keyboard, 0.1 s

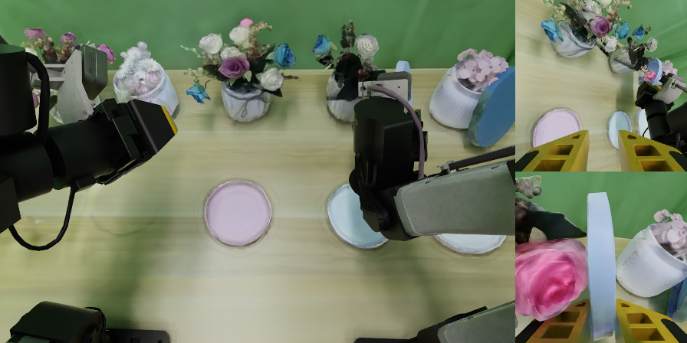R 228 484 364, 46 32 82, 85 -44 -30, 13. L -119 352 246, 56 54 62, 71 -71 -2, 20. Camera 575, -1 88 47, 100 1 0

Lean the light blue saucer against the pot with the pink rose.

R> a1 f6 w5 x13
